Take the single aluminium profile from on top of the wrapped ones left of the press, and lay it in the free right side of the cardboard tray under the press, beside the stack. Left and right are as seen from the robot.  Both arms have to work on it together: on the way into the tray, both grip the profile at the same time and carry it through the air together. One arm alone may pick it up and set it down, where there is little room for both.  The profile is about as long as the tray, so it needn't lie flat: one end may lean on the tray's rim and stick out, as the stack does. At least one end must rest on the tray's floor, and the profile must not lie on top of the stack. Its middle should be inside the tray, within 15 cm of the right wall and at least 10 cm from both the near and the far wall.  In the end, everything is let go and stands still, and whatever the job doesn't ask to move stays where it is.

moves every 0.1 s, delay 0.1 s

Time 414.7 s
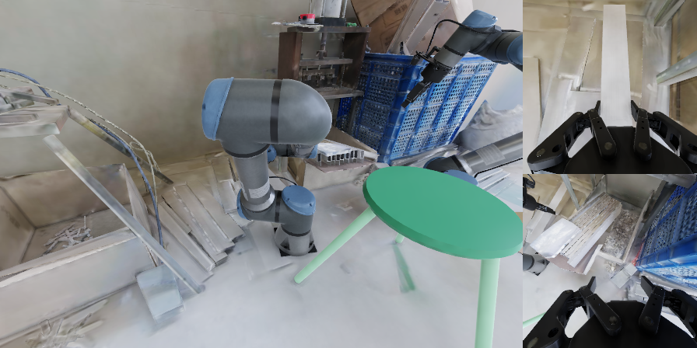C532 R653563478476592530572497569087 L501639485483591538591500542060

R490499495499497499500 L499484497499498499490
R489499493500497500500 L500483496
R489499494500497500500 L500483497499498499490
R489499494 L500483496
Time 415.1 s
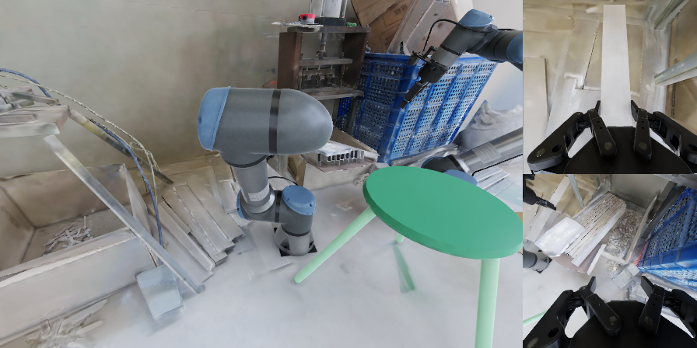C532 R648562476475593528569497572087 L501633483483592536590500544060

R489499495499498499500 L500483497499498499490
R488499494499497499500 L500483496
R489499495499497499500 L500484497499499499490
R490499494 L501484496499499499490
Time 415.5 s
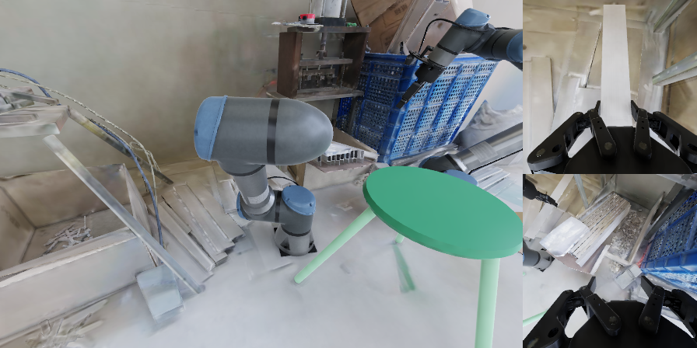C532 R645562474475593527567497574087 L501628482483592535589500545060

R490499494500498500500 L501484496499498499490
R489499494500497500500 L502483496499497499490
R489499494500497500500 L502483496
R489499495499497500500 L502483497499497499490
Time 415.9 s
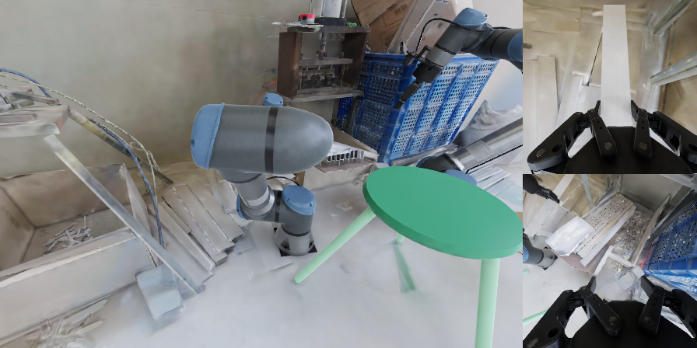C532 R641562472474593526565497576087 L501622480483593533588499548060

R488499494 L502483496
R488499494499497499500 L502483497499497499490
R489499494 L502484496
R490499495500497499500 L503484497499497499490
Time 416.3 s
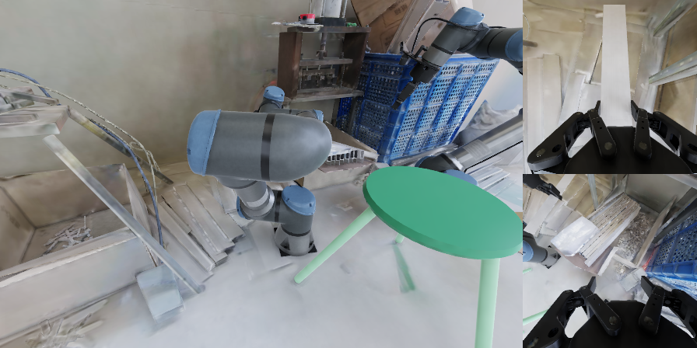C532 R637562470474593524562497578087 L502616478483593531586499550060

R490499495 L504484496499497499490
R489499494500497500500 L505483496499496499490
R488498494 L505484495499496500490
R488499494499497500500 L505484496499496499490
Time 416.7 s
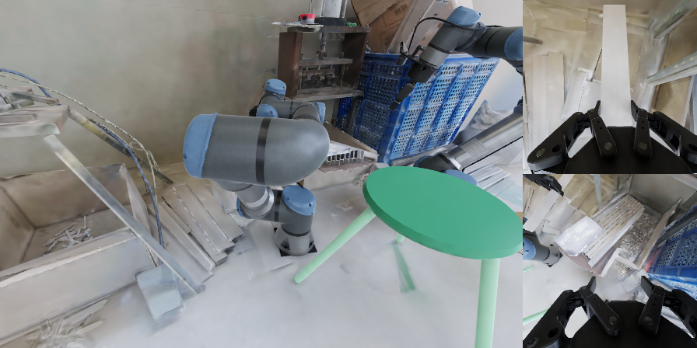C532 R633562468473593524560497580087 L503611477482594529584499554060

R488499494 L505484496499496499490
R489499494499497499500 L505484496499496499490
R490498494 L505485495499496499490
R489499495500497499500 L506486496499496499490
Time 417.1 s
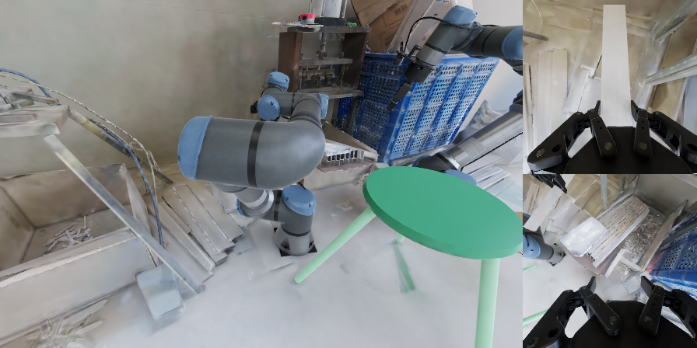C532 R629561466473594522557497582087 L505605475482595526581499559060

R488499494500497500500 L508486496499495499490
R487499494500497500500 L510486496499494499490
R488499493499497500500 L510486495500494499490
R488499493 L510487495500494499490
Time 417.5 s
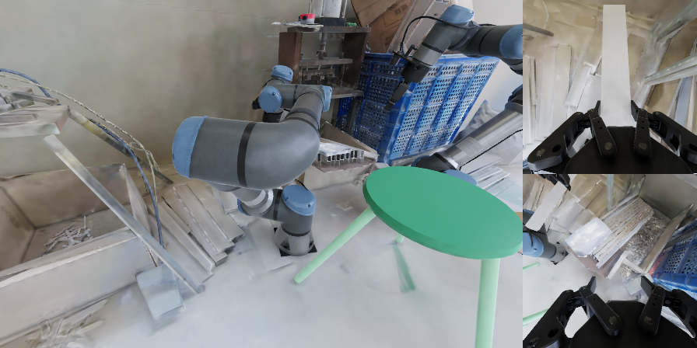C532 R625561464473594521555497584087 L508601474481595524577499564060

R488499493499497500500 L510487495499494499490
R487498493500497500500 L510486496499494499490
R491499496 L506490497499496499490
R490499495499498499500 L509493497500496499490
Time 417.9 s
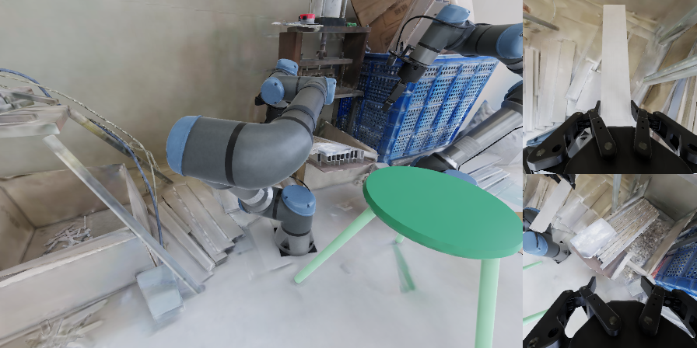C532 R621561462472594519552498586087 L511597472481596522572499569060

R489499495499498499500 L510494497499494499490
R485499492499496499500 L515492496499493499490
R485498492500496500500 L514491496499492499490
R484499492499496500500 L514492496499493499490
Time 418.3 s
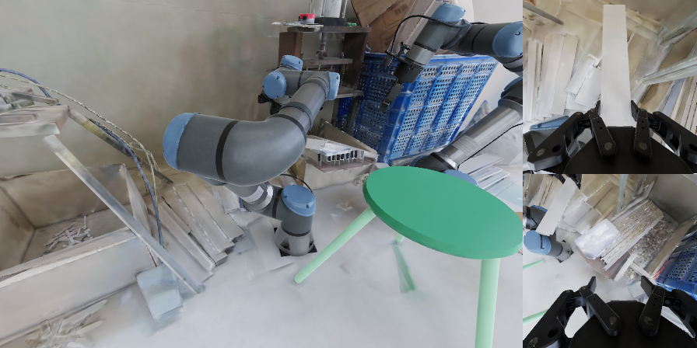C532 R616561459472594518548498588087 L516594470480596519566499575060

R485499492499497500500 L513493496500493499490
R485499492499497500500 L513494497499493499490
R486498492500497500500 L515495497499493499490
R485498492500497499500 L515494497499492499490
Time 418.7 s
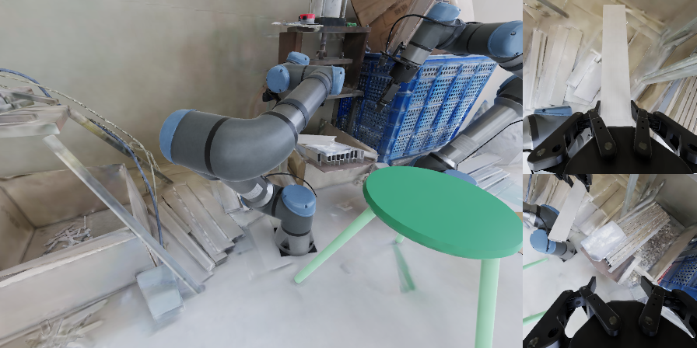C532 R611561457472595516545498589087 L521592469480597516559499581060

R485499492499496499500 L516495496500493499490
R485499492499496499500 L515494496500492498490
R486499493499497500500 L514495497499493498490
R486498493500497500500 L514495497499493499490
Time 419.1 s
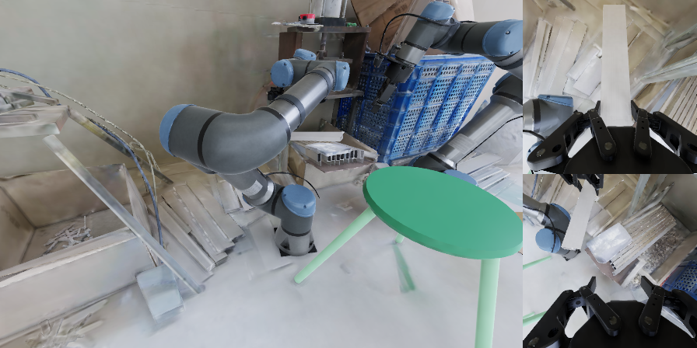C532 R607561454472595514541499591087 L525591468480597514552498585060

R486499493499497500500 L514496497499494499490
R486499492499496500500 L513495497499494499490
R488499493 L511496497499494499490
R489498494500498500500 L511496497499494500490
